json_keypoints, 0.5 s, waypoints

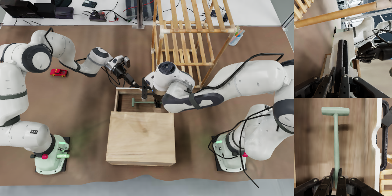R 221 -86 178, 1 7 -100, 100 -2 1, 12. L 338 27 155, -66 -74 -12, -19 0 98, 16. Camera -205 -8 1160, 42 -2 -91, -2 -100 2
{"right": {"points": [219.7, -94.7, 297.8, 204.8, -85.6, 178.0, 236.3, -86.3, 178.2]}, "left": {"points": [417.2, 116.1, 170.0, 334.9, 27.0, 172.7, 341.7, 27.0, 137.2]}}

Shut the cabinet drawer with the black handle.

{"right": {"points": [222.2, -88.9, 270.4, 211.7, -76.9, 151.1, 231.8, -77.7, 150.9]}, "left": {"points": [417.2, 116.1, 170.0, 336.4, 27.0, 164.8, 340.2, 27.0, 145.1]}}
